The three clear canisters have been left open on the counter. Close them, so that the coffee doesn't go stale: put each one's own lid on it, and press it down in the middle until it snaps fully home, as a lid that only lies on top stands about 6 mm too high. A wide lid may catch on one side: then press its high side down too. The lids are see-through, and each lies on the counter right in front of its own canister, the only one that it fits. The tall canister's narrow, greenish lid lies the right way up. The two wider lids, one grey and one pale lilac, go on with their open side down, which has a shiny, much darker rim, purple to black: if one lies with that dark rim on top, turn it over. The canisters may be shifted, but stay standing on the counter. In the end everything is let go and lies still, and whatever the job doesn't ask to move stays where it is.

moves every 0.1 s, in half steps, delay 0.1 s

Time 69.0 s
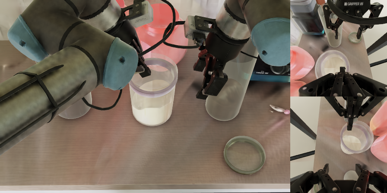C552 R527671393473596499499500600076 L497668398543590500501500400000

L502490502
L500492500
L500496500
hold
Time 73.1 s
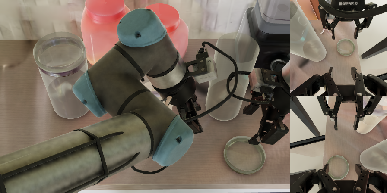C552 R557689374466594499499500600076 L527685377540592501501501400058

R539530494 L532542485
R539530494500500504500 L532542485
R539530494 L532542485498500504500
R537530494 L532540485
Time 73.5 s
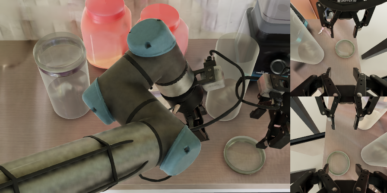C552 R561692373466594500499500600076 L531689375540592501501501400064

R535528494 L530538487498500504511
R533526496500500504500 L529534489500500502511
R531524495 L527530489500500502511
R526522497 L525528491500500502511
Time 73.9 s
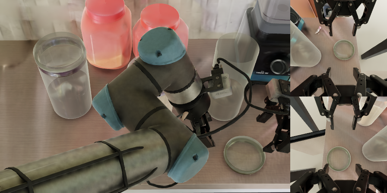C552 R566695373465594500499500600076 L534693374539592500501500400069

R525522497 L523526490
R523520496 L519524492
R521518496 L517522494
R519516496 L517522494
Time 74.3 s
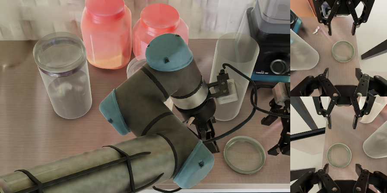C552 R569697372464593500499500600076 L537696373538592500501500400075

R516514498 L515520496
R514514498 L515518496
R512512497 L513516495
R512512497 L511516495
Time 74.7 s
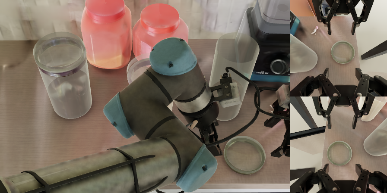C552 R570699372464593500499500600076 L539698372538592500501500400075

R512510497 L511514495
R510510499 L508514497
R510510499500500502500 L508512497
R508510499 L506512497
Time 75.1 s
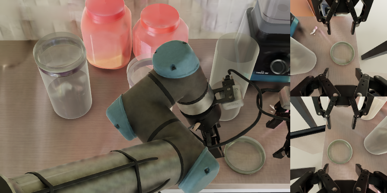C552 R572700372464593500499500600076 L540699371538592500501500400075

R508508499 L506512497
R506508499 L506510497
R506508499 L506512497
R506508499 L506512499
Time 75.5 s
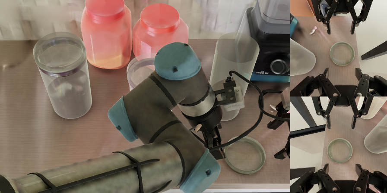C552 R573700372463593500499500600076 L541700371538592500501500400075

R506508499 L506512499
R506508499 L506512499
R508506499 L506510499
R508506499 L506510497
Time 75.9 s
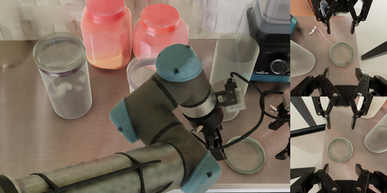C552 R574701372463593500499500600076 L541701371538592500501500400075

R506506499 L506510497
R504506498 L504508498
R504506498 L502508498
R502504498 L502506500
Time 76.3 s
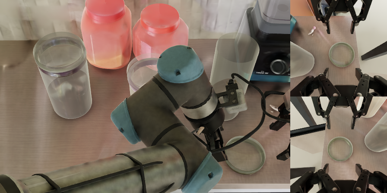C552 R574701372463593500499500600076 L542701371538592500501500400075

R502504498 L502506500
L500506500
hold
hold
hold
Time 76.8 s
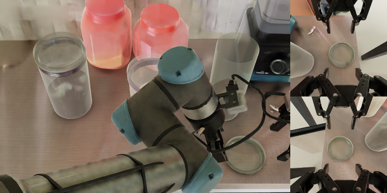C552 R574702371463593500499500600076 L542702371538593500501500400075

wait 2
R496508500500500500484 L500510498500500502484
R494518497500500500484 L498520498500500502484
R490528497500500500484 L498530496500500502484
R487536495 L498536496
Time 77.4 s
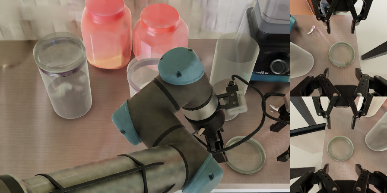C552 R574703371463593500499500600070 L542703371538593500501500400069

R487534495 L498534496
R484536496 L502536498
R484540498 L506538499
R484542498 L510542499
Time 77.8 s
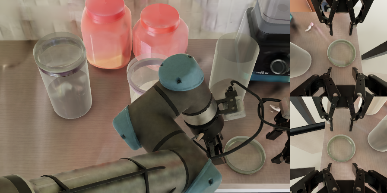C552 R573707371463593500499500600060 L542707370537593500501500400059

R486538498 L510538499
R482526500 L516528500
R478516500 L520518500
R478508500 L520508500
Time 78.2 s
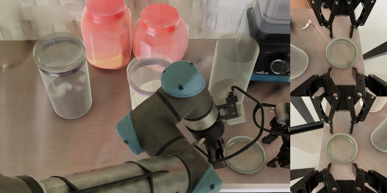C552 R571712371463593500499500600060 L543712370537593500501500400059

R478504500 L522502500
R484498500 L516496500
R488492499 L510492499
R492480501500500504500 L506480501500500496500
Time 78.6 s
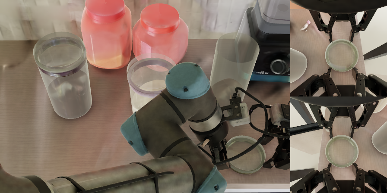C552 R569712371463593500499500600060 L545712370537593500501500400059

R492468501499500508500 L504468500501500492500
R490458501501500510500 L504456500501500490500
R490450503500500514500 L502446500502500486500
R490448503500500514500 L502442500502500486500
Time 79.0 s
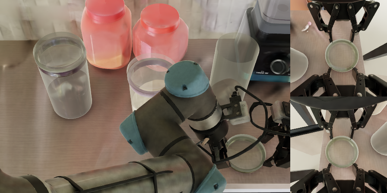C552 R569709371461592499499500600060 L545710370539592500502500400059

R490446503500498514500 L502440502502500484500
R490446503500498514500 L502440502500502484500
R490450503501500512500 L502444502500502486500
R490450503500500514500 L502444500500502486500
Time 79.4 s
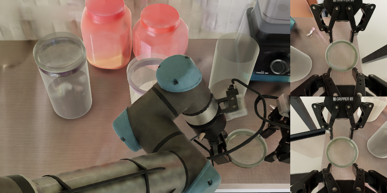C552 R568703371456590499499500600060 L545704371544590500502500400060

R490450503500500514500 L502444500502500486500
R490448503500500514500 L502442500502500486500
R488446503500500514500 L502442500502500484500
R488446503500500514500 L502442500502500484500
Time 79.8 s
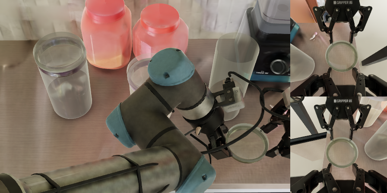C552 R568698371452587499499500600060 L545699371547588501502500400060

R488446503500500514500 L502440500500500484500
R488444503500500514500 L502440500500502484500
R490450501500500514500 L502444500500502486500
R490448501500500514500 L502444500502502486500
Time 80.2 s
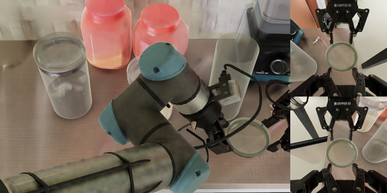C552 R567692371447585499499500600060 L544693371552585501502500400060

R490448501500500514500 L502444500502502486500
R490448503500500514500 L502442500502500486500
R488446503500500514500 L502442500502500484500
R488446503500500514500 L502440500500500484500
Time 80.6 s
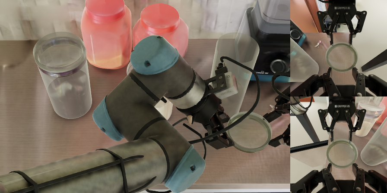C552 R566687372443582499499500600060 L544687371556583501501500400060

R488444503500500514500 L502440500500500484500
R488444501500500514500 L502440500500502484500
R488450501501498512500 L502444500502502486500
R488450501501498512500 L502444500502502486500
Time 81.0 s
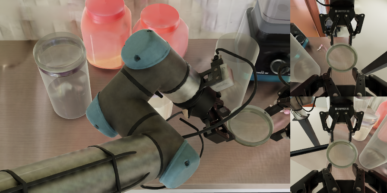C552 R566680372438578499499500600061 L544681372562579501502500400060

R488448501500498514500 L502444500502502486500
R488448501500500514500 L502442500502500486500
R488446501500500514500 L502440500502500484500
R488446501498500514500 L500440500502500484500
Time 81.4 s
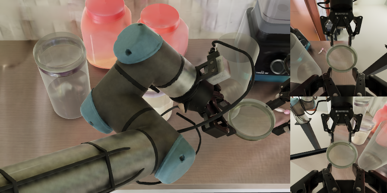C552 R565675372435576499499500600061 L543676372565576501501500400060

R488444501498500514500 L500440500500500484500
R488444501498500514500 L500440500500502484500
R488448501500500514500 L500444500500502486500
R488448501500500514500 L500444500502502486500
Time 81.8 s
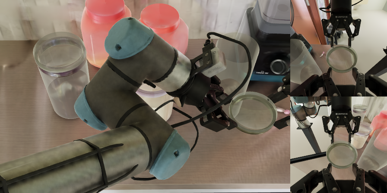C552 R564669372431572499499500600061 L543670372569572501502500400060

R488448501500500514500 L502444500502500486500
R488448501500500514500 L502440500502500486500
R488446501500500514500 L502438500502500486500
R488446501500500514500 L502438500502500484500
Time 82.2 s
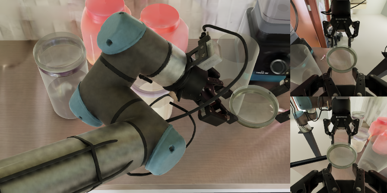C552 R564664373427568499499500600061 L542665373572569501502500400060

R488444501500500514500 L502438500502502484500
R488444501500500514500 L502438500502502484500
R488448501498500514500 L502442498502502486500
R490448503499500512500 L502442502502502486500
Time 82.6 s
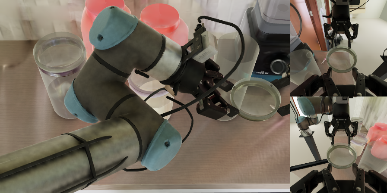C552 R563658373423564499499500600061 L542659373576565501502500400060

R489450507499500512500 L503442506502500486500
R491450509499500512500 L503442508502500486500
R491460509499500510500 L503450508501500490500
R490466517499500508500 L502456514501500490500
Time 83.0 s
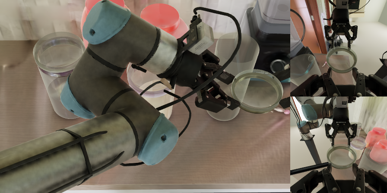C552 R563652374420560499499500600061 L542653374579561501502500400060

R491470523499500508500 L502460522501502492500
R491472531499500508500 L503462530501502492500
R491478527 L503472526501502494500
R489484531 L501482530
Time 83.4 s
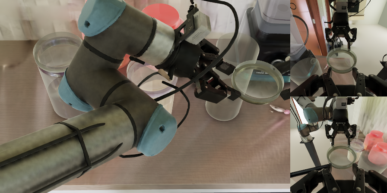C552 R562648377419558499499500600061 L542648377581558501502500400060

R488490535 L500488534
R487494541 L500494538
R487496545 L499496542
R487496547 L499496544
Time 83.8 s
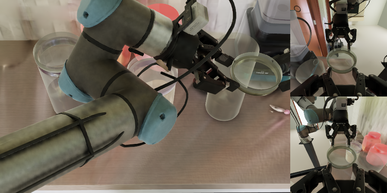C552 R562648381418557499499500600061 L541648381582558501502500400060

R487498547 L499496546
R487498543 L499496542
R487498545 L499498542
R487498545 L499498542
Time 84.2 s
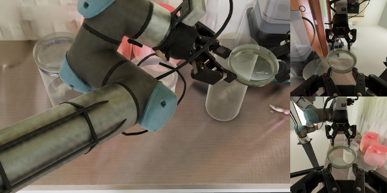C552 R561648387418557500499500600061 L541648387582558501502500400060

R487498547 L499498544
R487498547 L499496546
R487498547 L499496546
R487498545 L499496544
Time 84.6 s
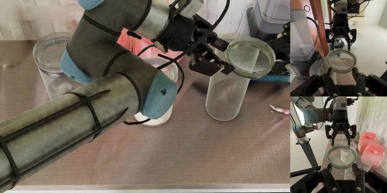C552 R561648393418557499499500600061 L540648393582558501502500400060

R487498543 L500496540
R488496533 L501496530
R489496529 L501496528
R489496527 L501496526
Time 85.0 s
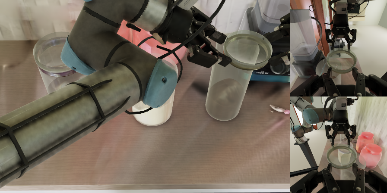C552 R561648397418557499499500600061 L540648397582558501502500400060

R489498527 L501498526
R489498527 L501498524
R489498525 L502498522
R489498523 L502498520
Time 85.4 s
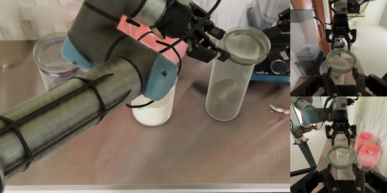C552 R560648400418557499499500600061 L539648400582558501502500400060

R490496521 L502496518
R490496519 L502496516
R488496517 L502496514
R488496515 L502496514
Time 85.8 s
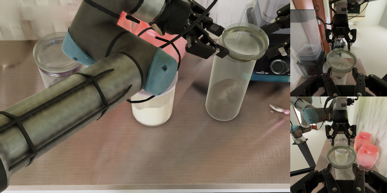C552 R560648403418557499499500600061 L539648403582558501502500400060

R489498513 L503496512
R489498511 L503498510
R489498511 L503498508
R489496509 L503496508
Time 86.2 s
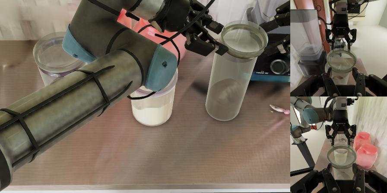C552 R560648405418557500500500600061 L539648405582558501502500400060

R489496509 L503496506
R489496507 L503496506
R489496507 L503496506
R489496507 L503496506
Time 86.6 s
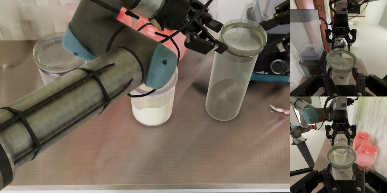C552 R560648406418557500500500600061 L539648406582558501502500400060

R489496507 L503496506
R489498507 L503498506
R489498507 L501498506
R489498507 L501498506
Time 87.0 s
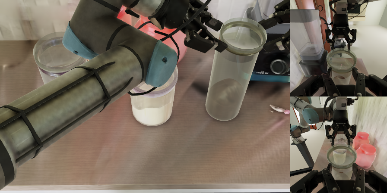C552 R560648407418557500500500600061 L539648407582558501502500400060

R489496507 L502496504
R489496505 L504496504
R490496503 L504496502
R492496501 L504496500
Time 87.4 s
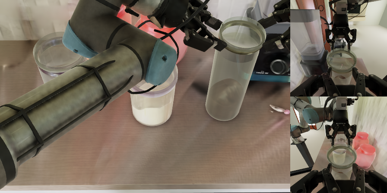C552 R560648408418557500499500600061 L539648408582558501502500400060

R490496501 L504496498
R490496499 L504498498
R490498499 L504498498
R490498499 L504498498
R490498499 L504498496
R490496499 L504496496
R490496499 L504496496
R490496499 L504496496
R490496499 L504496496
R490496499 L504496496
R490496499 L504496496
R488504497 L502504496
R488510497 L502510496
R488516497 L502516496
R488520497 L502522496
R488522497 L502522496
